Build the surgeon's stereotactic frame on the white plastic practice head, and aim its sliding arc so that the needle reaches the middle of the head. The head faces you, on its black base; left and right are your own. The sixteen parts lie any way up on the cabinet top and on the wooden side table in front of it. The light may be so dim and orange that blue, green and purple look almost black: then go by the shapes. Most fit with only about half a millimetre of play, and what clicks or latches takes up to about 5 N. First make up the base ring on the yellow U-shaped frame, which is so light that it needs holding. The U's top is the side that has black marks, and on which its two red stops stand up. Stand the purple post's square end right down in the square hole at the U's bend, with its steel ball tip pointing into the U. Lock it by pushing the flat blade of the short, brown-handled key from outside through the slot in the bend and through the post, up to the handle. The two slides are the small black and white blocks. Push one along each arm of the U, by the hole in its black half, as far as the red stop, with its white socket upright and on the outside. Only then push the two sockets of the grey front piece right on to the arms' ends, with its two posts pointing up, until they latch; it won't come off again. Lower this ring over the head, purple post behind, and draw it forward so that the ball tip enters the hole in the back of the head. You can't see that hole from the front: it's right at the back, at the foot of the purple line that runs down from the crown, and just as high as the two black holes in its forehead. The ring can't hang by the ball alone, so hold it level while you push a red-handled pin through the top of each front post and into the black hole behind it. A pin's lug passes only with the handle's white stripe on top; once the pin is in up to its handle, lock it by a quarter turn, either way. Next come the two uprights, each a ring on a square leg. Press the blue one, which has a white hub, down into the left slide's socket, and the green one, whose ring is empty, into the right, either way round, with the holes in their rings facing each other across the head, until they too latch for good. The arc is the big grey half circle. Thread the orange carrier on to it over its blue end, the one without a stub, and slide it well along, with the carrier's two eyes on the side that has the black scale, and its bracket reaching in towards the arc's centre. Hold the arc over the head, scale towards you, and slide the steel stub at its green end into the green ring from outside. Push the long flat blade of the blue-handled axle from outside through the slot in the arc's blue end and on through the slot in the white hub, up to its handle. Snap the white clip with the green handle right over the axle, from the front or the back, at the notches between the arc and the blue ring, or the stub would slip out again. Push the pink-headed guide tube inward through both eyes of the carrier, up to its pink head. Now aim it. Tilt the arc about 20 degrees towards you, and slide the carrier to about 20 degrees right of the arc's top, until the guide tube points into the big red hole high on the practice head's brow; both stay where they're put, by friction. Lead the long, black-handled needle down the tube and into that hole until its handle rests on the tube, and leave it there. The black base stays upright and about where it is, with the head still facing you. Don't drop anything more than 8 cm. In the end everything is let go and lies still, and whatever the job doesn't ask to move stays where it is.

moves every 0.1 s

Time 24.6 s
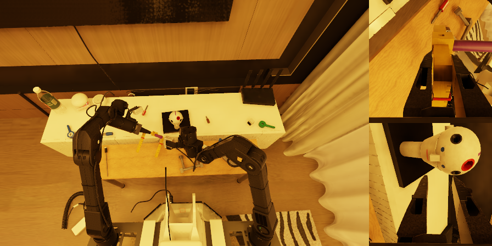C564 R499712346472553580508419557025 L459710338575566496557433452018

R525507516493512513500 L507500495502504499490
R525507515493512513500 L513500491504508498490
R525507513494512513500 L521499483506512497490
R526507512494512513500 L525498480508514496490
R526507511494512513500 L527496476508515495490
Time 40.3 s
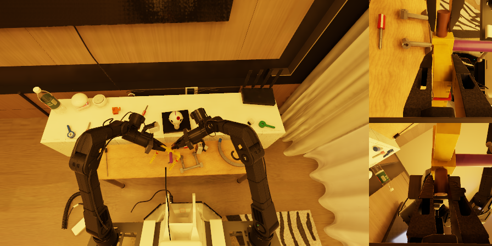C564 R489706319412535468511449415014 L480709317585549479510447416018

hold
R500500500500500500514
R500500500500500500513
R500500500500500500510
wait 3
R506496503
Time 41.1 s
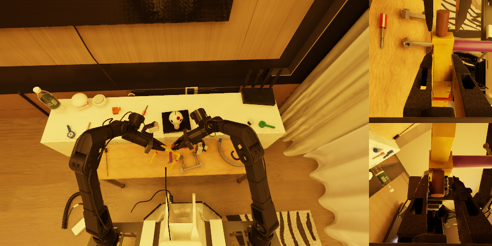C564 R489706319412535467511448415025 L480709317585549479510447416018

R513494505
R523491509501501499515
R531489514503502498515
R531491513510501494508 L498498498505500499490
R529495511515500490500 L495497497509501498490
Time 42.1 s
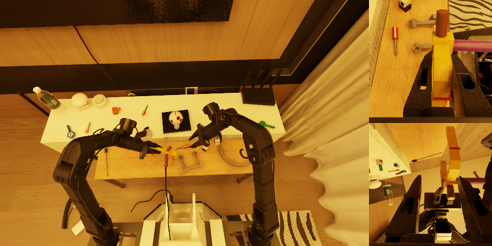C564 R509707324428565477508475403039 L476705314588547492504475403018

R521505501513495488500 L489494487518502497490
R521506500512494487500 L489494487518501497490
R520506500511494486500 L489495485517501497490
R518507500511494486500 L489495484517501498490
R517507499511493487500 L489496483517501498490
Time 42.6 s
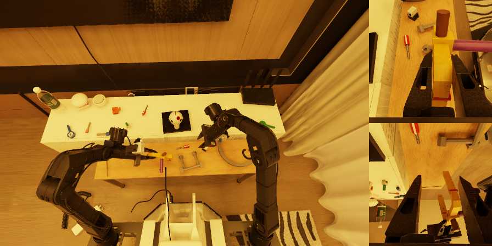C564 R521713325451586488516496401039 L470702307590543504500510401018

R515507499510492487500 L490496483518501498490
R515508501510492487500 L490497482518501499490
R513509500509491487500 L490497481518501500490
R512510500509491486500 L491497481517501500490
R510510501509491486500 L491497480518501500490
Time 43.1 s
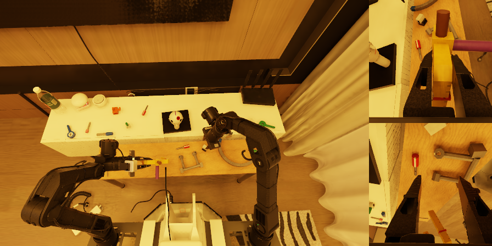C564 R528718326473596497530506405039 L466701299591539514498538408018

R508511501508491487500 L491498479518501500490
R507512501508491487500 L492498481515501500490
R506513501508491486500 L494499484512501500490
R503514500507490486500 L497500492506500500490
R501515499507490486500 L499500497
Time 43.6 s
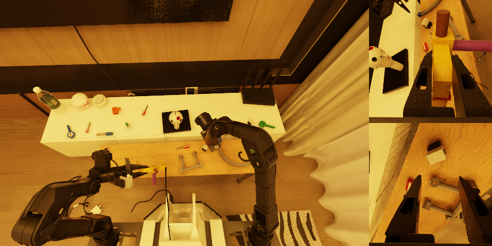C564 R533723328500599512548511413039 L463700291591535521496558419018

R500515499508490486500
R499514498508490486500
R496513498508490486500
R495513498508490486500
R493513496508490486500
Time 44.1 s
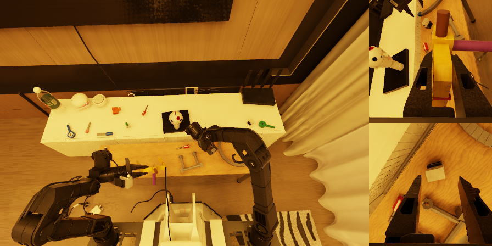C564 R534729329521593530564510424039 L463700291591535521496559419018

R492513495508491486500
R490512494508491487500
R490511493508490487500
R492508494505493492500
R493507494504495494500
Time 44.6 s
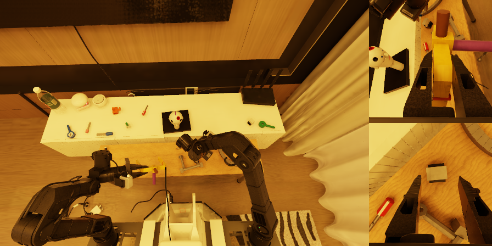C564 R531732328534582546575506434039 L463700291591535522496559419018

R494505496506496493500
R493506494505495492500
R494506494503495494500
R495507495504496495500
R496507497505496495500
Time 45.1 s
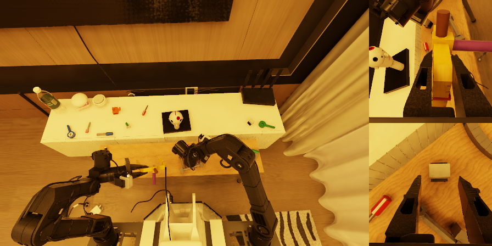C564 R529734326539573556580503440039 L463700291591535522496559419018

R496507497504496495500
R498505497502498497500
R499503498
hold
hold
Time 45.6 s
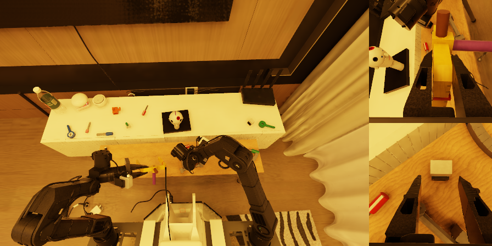C564 R528736326540570559581502442039 L463700291591535522496559419018

hold
R504506504
R508512508500499499500
R509511507
R510510506
R507509506
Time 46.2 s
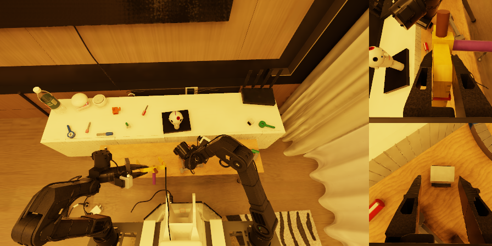C564 R530739328540570560583501444039 L463700291591535522496559419018

R507508506
R506508506
R506507505
R506507505
R505505504
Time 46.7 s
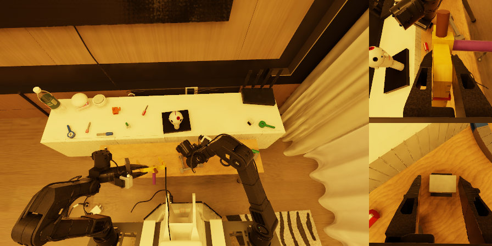C564 R531742331540570560583501444039 L463700291591535522496559419018

R504505504
R504506504
R504505502500500500460
R503503501500500500460
R502502500499500500472
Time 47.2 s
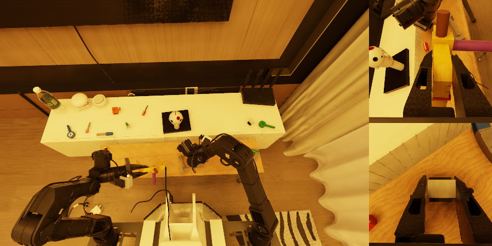C564 R532743332540569560583502444028 L463700291591535522496559419018

R502502500499501500472
R502501501500501501472
R502502500
R502501500
R502501500
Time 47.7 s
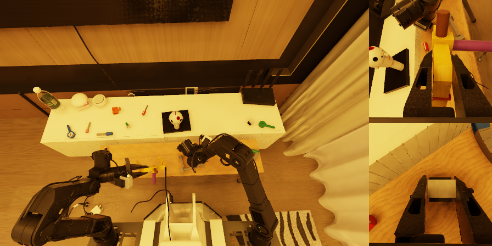C564 R532743332540569560582502443028 L463700291591535522496559419018

R501501500
hold
hold
R501494500
R501487500
R499472502500500502490
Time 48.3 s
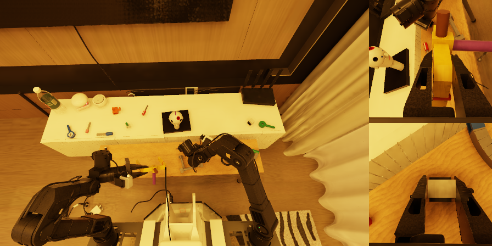C564 R534743331541571558582499443028 L463700291591535522496559419018

R495461504501501505490
R491465510502504513490
R487476511502505518490
R489488511502505519490
R490493512502505519490
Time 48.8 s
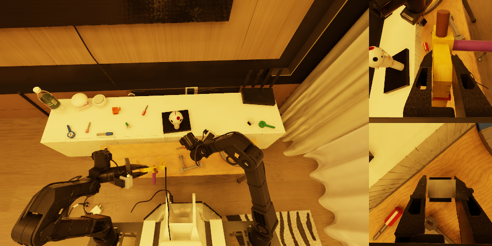C564 R529735334526580554577517438028 L463700291591535522496559419018

R491495514503506519490
R491497514503505519490
R490498515503505519490
R491497515503505518490
R490496517503504518490 L506498510503502498490
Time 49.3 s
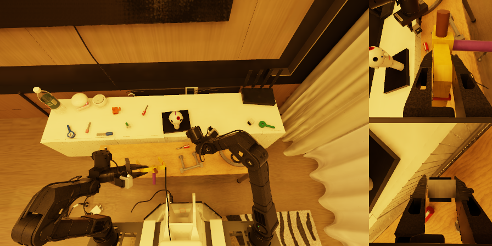C564 R524737340502584554562541433028 L463699292591535522496560420018

R490495518504503519490 L512495520506504496490
R491493518505502518490 L518496527508506494490
R493493517504502516490 L522496530509507494490
R495493513503502512490 L519498524507506495490
R495492514504502512490 L521499523508506494490
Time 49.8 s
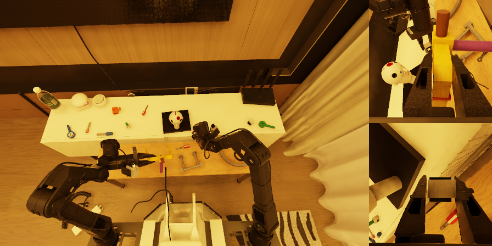C564 R519736347480580557546559434028 L471697304595524518496570429018

R492491515505501514490 L524500525510507493490
R495492514504501511490 L520502521507505495490
R495492514504500511490 L522505519507505495490
R493491515505499515490 L527504520510507493490
R496492512504500511490 L523505515507505494490
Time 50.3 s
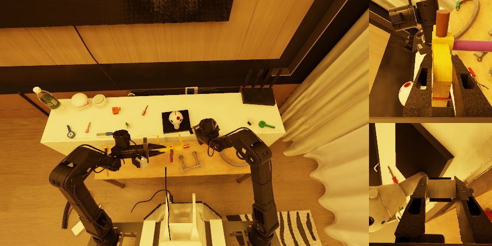C564 R516733353462569561531572438028 L482698314599511511497581442018

R499493512504499510490 L524508513507505494490
R495489514505498514490 L529508513510506493490
R498491511504499510490 L523508510507505495490
R500490509505498510490 L520509506505505496490
R497486510507496515490 L520505506507505494490
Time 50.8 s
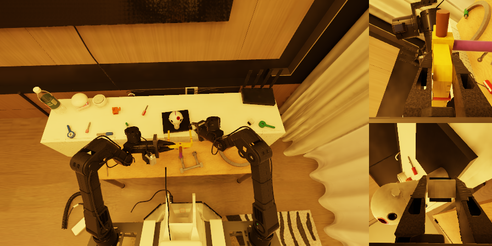C564 R514728358445555563517581445028 L492701319600501504501588453018

R501482509508495516490 L515505504505503496490
R503481505508495515490 L506506501
R504482496506496510490
R503485490504498506490
R501486488502498504490
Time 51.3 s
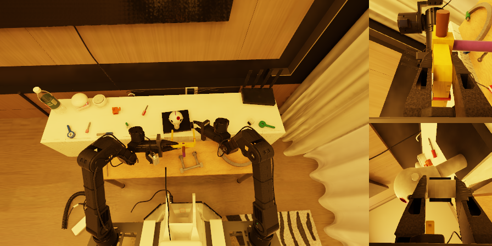C564 R516724357431539562506587452028 L495703319600499502502589454018

R500482492503499504490
R500483494504499503490
R500485495503499503490
R500489496502500502490
R499489497
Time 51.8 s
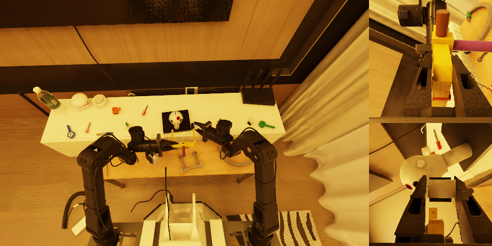C564 R516720353428534561503589454028 L495702319600499502502589455018

R499489495
R498489494
R497490496
R497491499
R496491500
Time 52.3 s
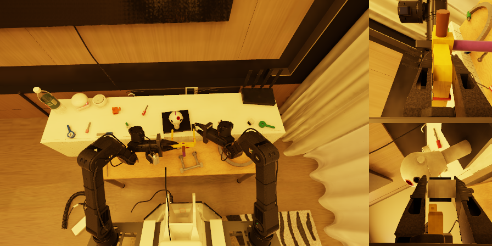C564 R517719352429534561503589454028 L495702319600499502502589455018

R496492501
R496492501
R496493500
R497494500
R499496501
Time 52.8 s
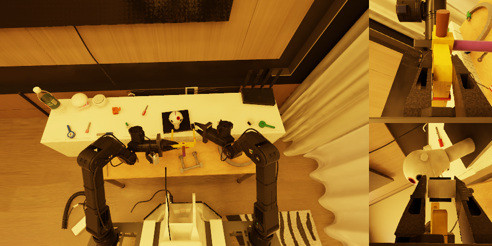C564 R516717351428533561502589454028 L495702319600499502502589455018

R500498501
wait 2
R501499498
R502499497
R502498496
R502498495499502500490
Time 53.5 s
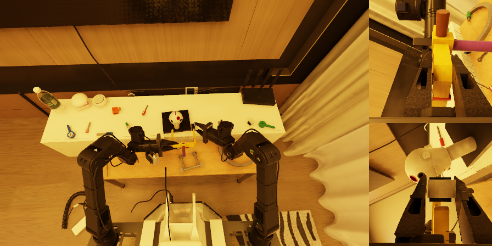C564 R517716351428533562502589455028 L495702319600499502502589455018

R502499497
R500499498
hold
hold
hold
R500502499
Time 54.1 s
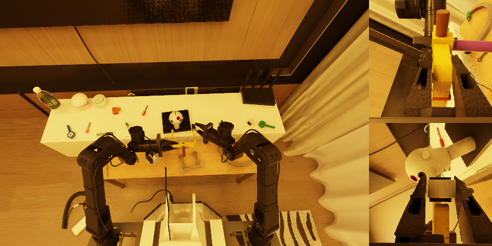C564 R517716350430533563501589454028 L495702319600499502502589455018

R501504499
R501504499
R501503500
R501503500
R501503500
R501503500
R501503500
R501503500
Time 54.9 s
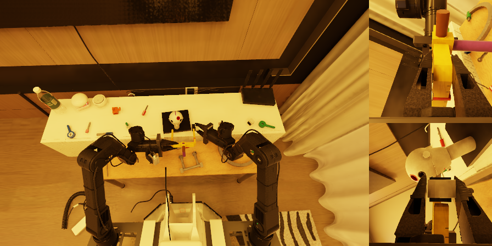C564 R517716350430533563501589454028 L495702319600499502502589455018

R500502500
hold
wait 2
R501499500500500500507
R501498499
R500497498
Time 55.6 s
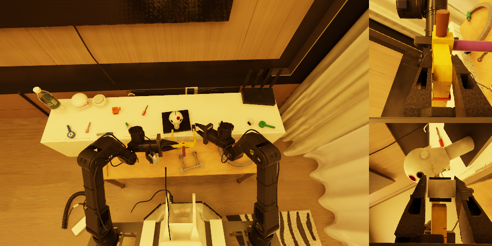C564 R517717350430533563501589454028 L495702319600499502502589455018

R500497497
R500496497
R500495497
R500494497
R499494496
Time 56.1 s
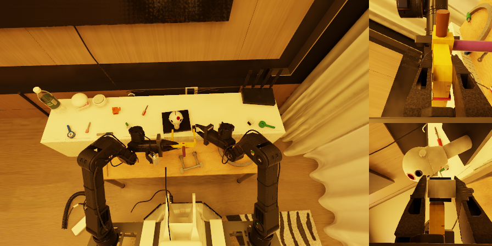C564 R518717349430534563502588453028 L495702319600499501502589455018

R499494497
R498495498
R498495499
R498495499
R498496499
R498495499
R498496499
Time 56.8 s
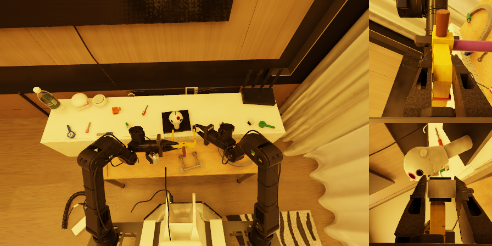C564 R518716348430534563501589454028 L495702319600498501502589455018

R499497499
R499498499
hold
R502501501
R502501501
R502501501
hold
R499498495500500501500 L500501501
R496495489500499503500 L499501502499499501490
